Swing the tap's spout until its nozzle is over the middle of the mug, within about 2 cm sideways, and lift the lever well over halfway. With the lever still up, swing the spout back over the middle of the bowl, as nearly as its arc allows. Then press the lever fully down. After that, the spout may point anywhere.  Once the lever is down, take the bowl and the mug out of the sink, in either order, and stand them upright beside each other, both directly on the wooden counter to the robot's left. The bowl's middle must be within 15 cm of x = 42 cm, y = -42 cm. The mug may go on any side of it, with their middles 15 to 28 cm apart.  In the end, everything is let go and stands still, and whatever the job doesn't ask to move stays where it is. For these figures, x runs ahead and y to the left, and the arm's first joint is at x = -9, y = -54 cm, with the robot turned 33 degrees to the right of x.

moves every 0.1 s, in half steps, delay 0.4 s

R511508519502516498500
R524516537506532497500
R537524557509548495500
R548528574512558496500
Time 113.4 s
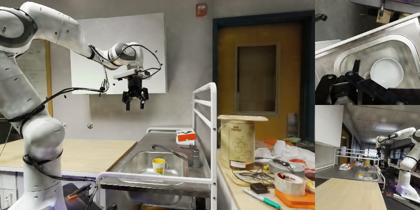C502 R467520443501598480415511551087e379451376

R555530581512562496500
R557528584512566496500
R558528586512566496500
R558526586513568494500
R558526586513568494500
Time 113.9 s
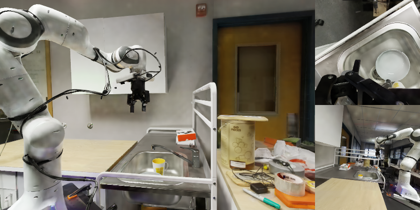C502 R471523449500599484428511569087e382450380

R555526585513568494500
R555526585514566496500
R555526585514566496500
R548520574512558496500
R542516562510548499500
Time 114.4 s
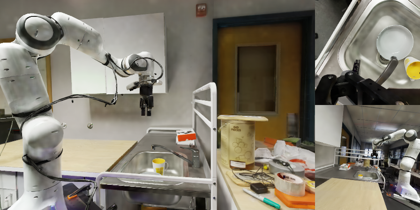C502 R480530463499600491463508592087e391449390

R527508544508532499500
R518500528506518501500
R511496519504510501500
R506492513504506501500
R504492512502506502500
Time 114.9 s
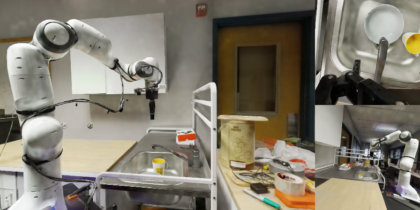C502 R488535475500600498497502600087e399449398

R504494512
R503496508
R501500504
R500500502
hold
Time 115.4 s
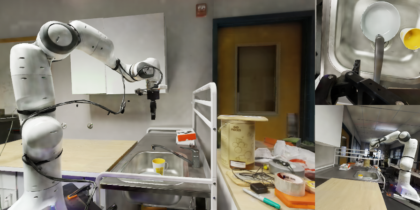C502 R490535477500600499502501600087e400450399

hold
R495498497
R495498497
R497500496
R497500496
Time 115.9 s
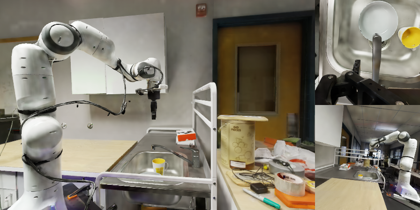C502 R491535478500600500504500600087e401450400

hold
hold
R506522497502498498465
R514546498502496498465
R528590496502494498467
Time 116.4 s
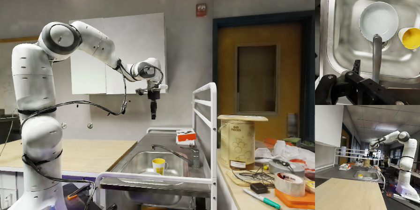C502 R490535478499600499504501600087e401450400

R540628496502492498477
R544658495502490498486
R544674493502488498495
R532660495502490498500
R522640497502490498500
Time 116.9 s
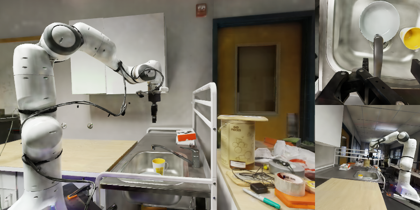C502 R492541478499600499504501600061e403451401

R512602498503492495500
R508570501503492495500
R506542499503492495500
R506526497503492495500
R504514497505492493460
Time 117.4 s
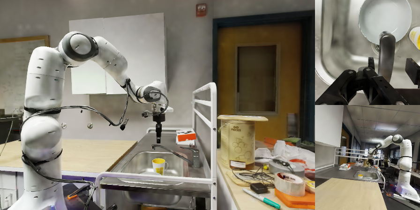C502 R497570477497600498502502600052e413454409

R504510497505494493460
R503506495503494495460
R501506496503494495460
R501504496503494495469
R501504496503494495473
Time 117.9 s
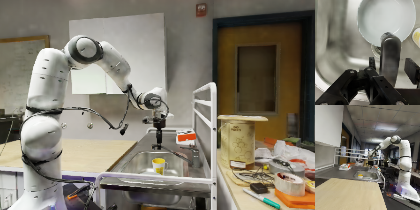C502 R497577478498600498502502600045e417456412

R501504496503494495473
R501504496503494495473
R501504496501494496490
R501504496
R501504496
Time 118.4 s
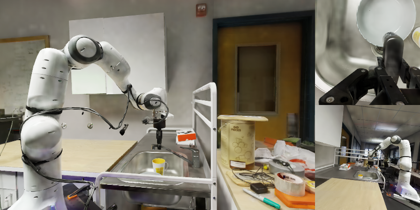C502 R498577477498600499501501600027e416456411

R501504496
R501504510500504500490
R502504524500512500490
R505504548500524500490
R507504574500538500490
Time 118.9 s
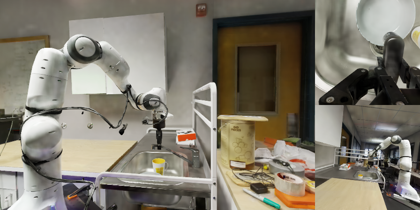C502 R498577478500600500500500600027e416456411

R515504599500550500490
R521504614498558502490
R532504620498562502490
R541504621499564504490
R545504612499560504490
R550504604497558505490
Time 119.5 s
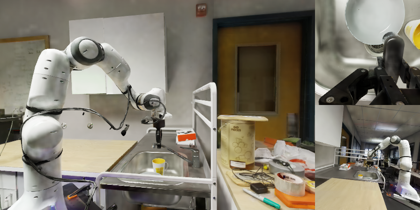C502 R498577485501600501514499599027e418457414

R548504588497548505490
R545504572497542505490
R534504549497528505490
R523504533496518503490
R517504520496512503490
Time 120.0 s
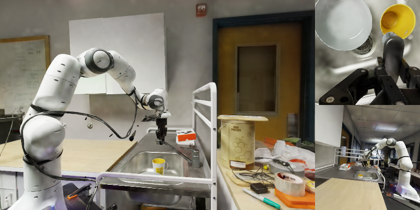C502 R504577503501600501546498589027e424464424

R512506514496508503490
R512506512496506503490
R510506511496506503490
R510504511496506503490
R510504511496506503490
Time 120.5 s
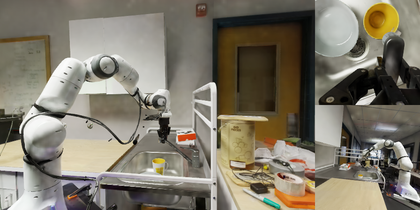C502 R507577509501600501557499582027e427468429

R510504511496506503525
R510506511496506503525
R510504511496506503525
R508504511496504503519
R501502508496504503510
R497498507
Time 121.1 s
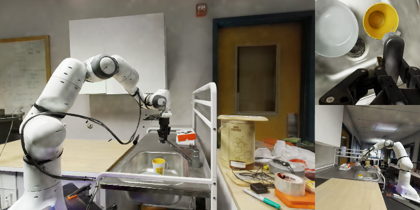C502 R507577509501600501557499582030e427469429

R494496503
R496494499
R497496496
R499498494
R499498494
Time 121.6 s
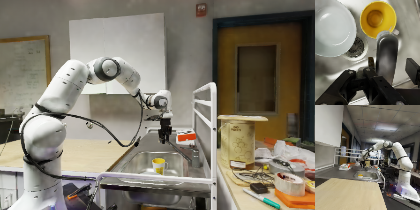C502 R509579510500600500559500581052e429471431

R497498496
R497498496
R504478487497492494500
R511456478497484490500
R535438448491470481500
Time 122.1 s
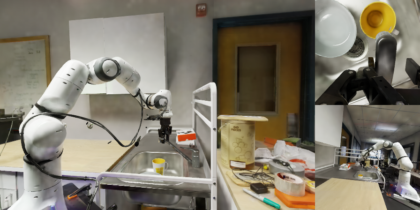C502 R509578511500600500559501581052e428470431

R553426421488456475500
R572446388486448472500
R585470368485442470500
R587510369487442470500
R585540378490444471500
R558564414493460479500
R535576448498472488500
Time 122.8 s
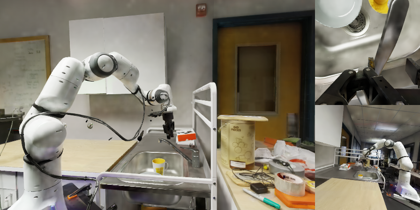C502 R519568500513599494543500590052e426467427

R515564481499482494500
R510552500501486496500
R511536506501488496500
R511524506501488494500
R511514504501488496460
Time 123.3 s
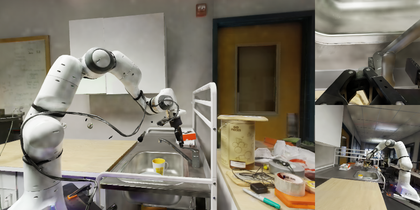C502 R533576481526596493523501597052e428465422

R509508503501490496460
R509506503501490496460
R509504503501490496460
R509504503501490496469
R508504499499490496477
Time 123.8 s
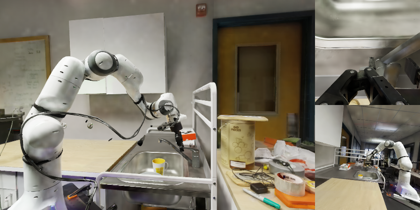C502 R533582481526596493522501598045e430467423

R508504499499490496477
R508504499499490496477
R508504499499490496490
R508504499499490496490
R508504499499490496490
R508504499499490496490
R508500499500490502490
R508494499501490506490
R512486498504490516490
R514476498506492525490
R518468497507494533490
R520462497506494538490
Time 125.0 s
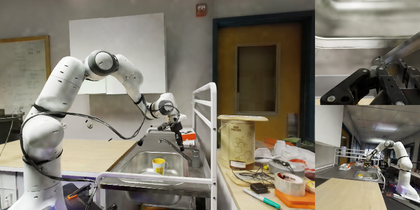C502 R533582482527596494521501598023e430467423

R524460496508494537490
R528460496507494535490
R528464496506494529490
R528466496506494525490
R526472496504494516490
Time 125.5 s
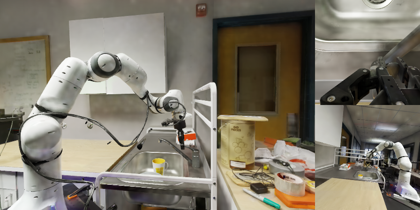C502 R534579482511599497520500598023e434469422

R524478496503494508490
R522482497
R522484497
R522484497
R520484497
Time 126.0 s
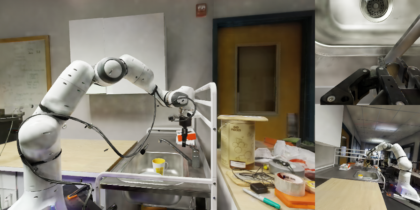C502 R535575481493600500520501598023e440474422

R520486497
R518490497
R514494498
R514494498
R514494498
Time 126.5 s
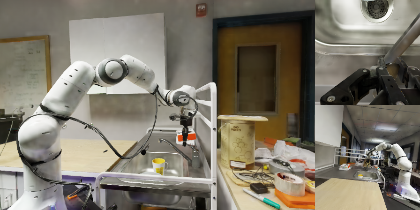C502 R536574481492600500518501598023e441475422

R514494498500500498529
R514494498500500498529
R514494498500500498529
R504500497500500498521
R490512501498500502513
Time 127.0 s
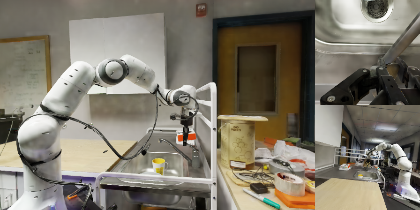C502 R536574481492600501517501599023e442475422

R484516504
R485514506
R487508506
R490502503
R494498499
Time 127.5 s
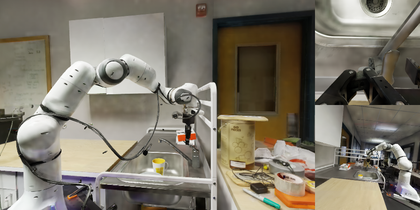C502 R540571480493600502517499599052e442475421

R497496496
R497496494
R497498494
R478488499498510498500
R458476506497516496500
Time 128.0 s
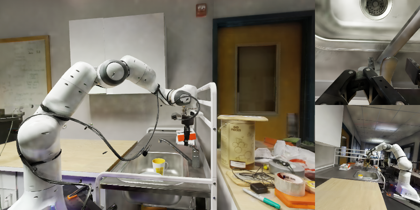C502 R538573482492600501516500599052e442476422

R425462526497526494500
R402452545499534492500
R390456577499542490500
R387464598498546488500
R397490607498548486500
R407512609498548486500
R435544581498534488500
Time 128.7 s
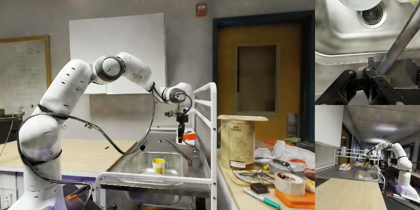C502 R529569486492600500530502595052e437471422

R461566552501520492500
R489566524501512494500
R507562509503506495500
R515544506503504495500
R513530508503502495500
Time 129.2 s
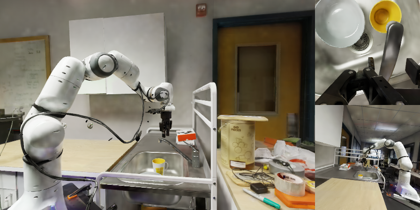C502 R508568506498600499553503585052e427467427

R512516510503502495460
R510510513503502495460
R510506513503502495460
R510506511503502495460
R507508507502502498469
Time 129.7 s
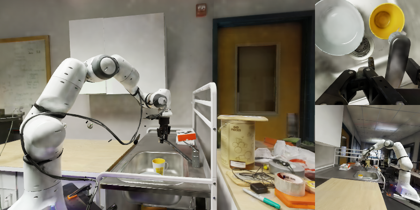C502 R506577507498600498556503583051e427469429

R507508507502502498473
R507508507502502498473
R507508507502502498473
R507508507
R507508507
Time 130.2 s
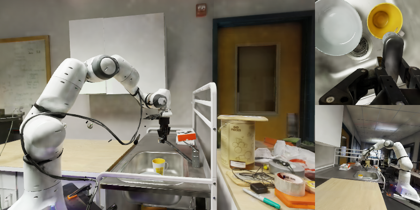C502 R507577508499600499556502583026e427469429

R507508507
R505508505
R499508494502494500490
R492508485502488500490
R482508464502476500490
R472508446502464500490
R462508421500454500490
R457508403500446500490
R457508391500440500490
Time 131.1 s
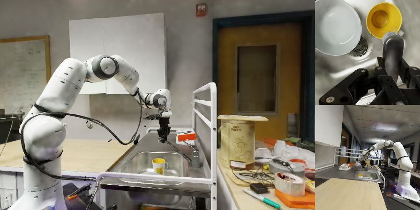C502 R507577508500600499556501583027e427468429

R462508384498438500490
R469508387498442500490
R478508392498444500490
R484508405498452500490
R489508417498460500490
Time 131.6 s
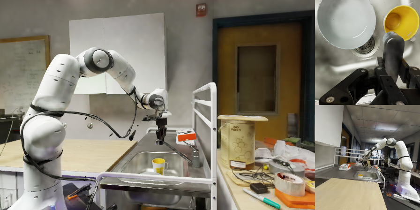C502 R502577498500600500536500593027e422462422

R495508438498470500490
R497508456498480500490
R499508468498486500490
R498508474498490500490
R498508476498490500490
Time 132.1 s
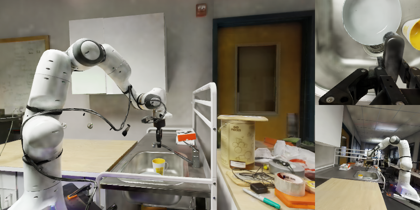C502 R498577485500600500512500599027e418457415

R498508476498490500490
R498508476498490500490
R498508476498490500490
R498508476498490500525
R498508476498490500525
R498508476498490500525
R499504482500490500519
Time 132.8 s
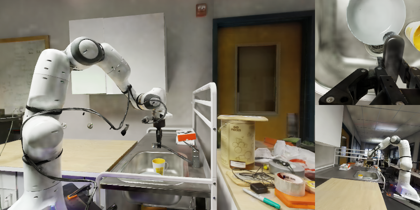C502 R498577483500600500508500600027e417457414

R499494492502492500510
R498490500
R496488503
R496488503
R496490503
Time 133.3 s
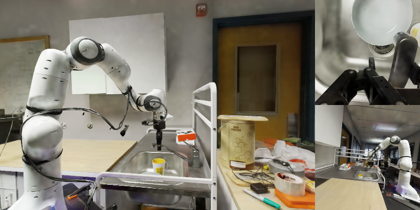C502 R498579480500600499506501600051e417457413

R496494501
hold
hold
hold
R507480505498504500500
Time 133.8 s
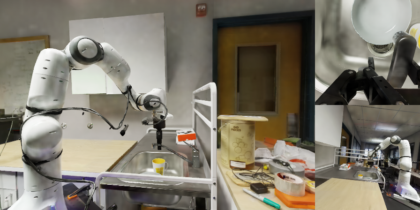C502 R498578480501600500503500600052e417456412

R515458508499506496500
R542428512499508492500
R565404514497512490500
R606412508494516487460
R640430501494518487460
R661460496494518487460
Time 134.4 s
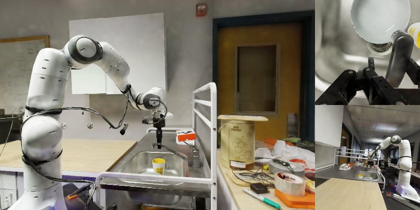C502 R499575481502600501504499600052e416456412

R675484496492520487460
R664512499490518489469
R647528506491516491479
R599556513491512495488
R559574515493508497500
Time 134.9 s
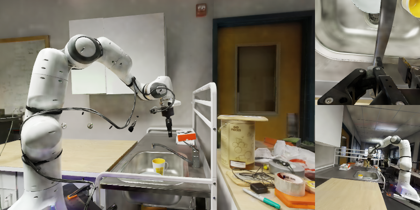C502 R518559480512599502510497599026e418457412

R521578517494506499500
R503574518496506499500
R494562517497506496500
R488558516497504496500
R486556512
